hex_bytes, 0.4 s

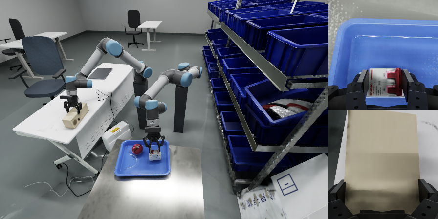R -775 808 966, -7 91 -42, -100 -5 8, 80. L -58 754 548, 5 84 -54, -100 1 -7, 39. Camera 845, 0 62 78, 100 0 0

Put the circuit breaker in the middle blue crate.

91F7E35758058067F588493F6B03AA8088427E7FF7
